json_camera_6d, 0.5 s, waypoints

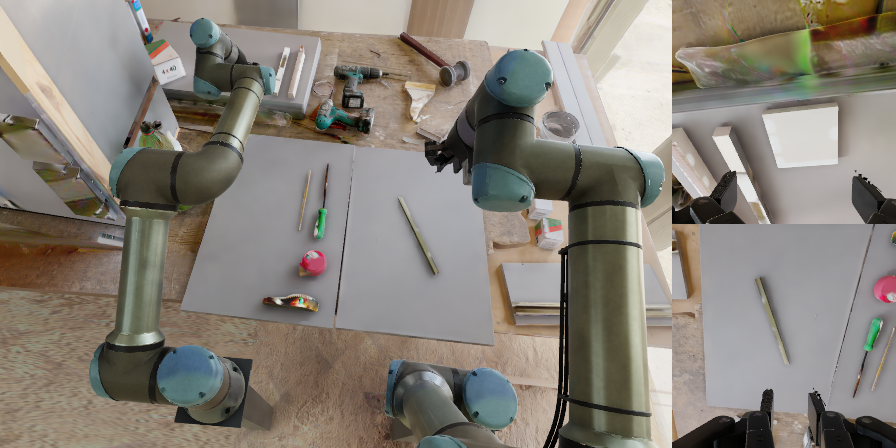R 227 -118 799, -2 21 98, -100 -1 -2, 30. L -296 -512 1357, 18 -1 98, -95 -25 17, 88. Camera 1151, 2 -51 -86
{"right": {"position": [0.227, -0.118, 0.799], "rotation": [-0.006, 0.978, -0.210, -1.000, -0.011, -0.022], "gripper": 0.030}, "left": {"position": [-0.296, -0.512, 1.357], "rotation": [-0.241, 0.969, 0.056, -0.954, -0.247, 0.169], "gripper": 0.088}}

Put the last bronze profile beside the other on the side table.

{"right": {"position": [0.240, -0.067, 0.949], "rotation": [0.121, 0.933, -0.339, -0.991, 0.097, -0.088], "gripper": 0.030}, "left": {"position": [-0.279, -0.443, 1.216], "rotation": [-0.570, 0.800, 0.189, -0.632, -0.573, 0.521], "gripper": 0.087}}
